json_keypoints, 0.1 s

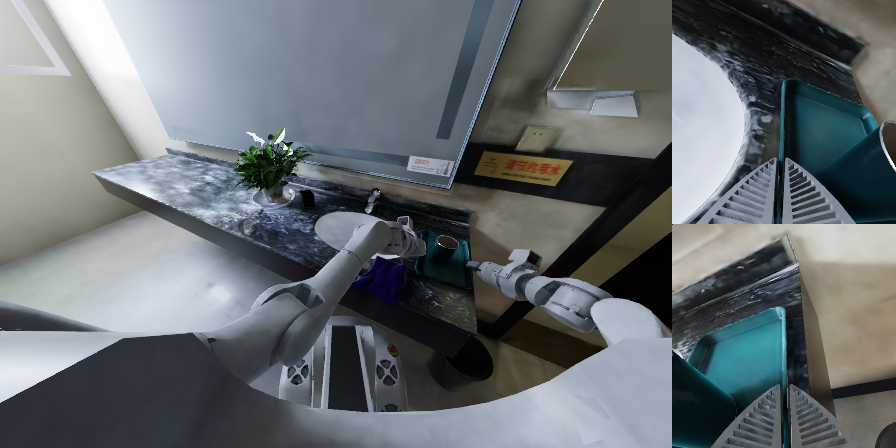R 255 -476 27, 81 -8 -59, -39 -82 -42, 6. L 338 -308 30, 52 -57 -63, -39 -82 42, 5. Base. Camera -230 24 569, 81 1 -58, 1 -100 0
{"right": {"points": [158.3, -466.8, 97.2, 260.0, -466.0, 32.3, 250.1, -486.9, 21.5]}, "left": {"points": [274.8, -239.7, 105.8, 333.0, -318.3, 35.3, 342.5, -298.1, 24.9]}, "base": [0.0, 0.0, 0.000]}

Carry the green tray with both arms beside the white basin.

{"right": {"points": [159.0, -466.9, 103.0, 260.0, -468.7, 37.4, 252.2, -485.1, 28.9]}, "left": {"points": [274.5, -240.2, 110.6, 333.4, -317.1, 39.1, 341.1, -300.7, 30.6]}, "base": [0.0, 0.2, 0.000]}
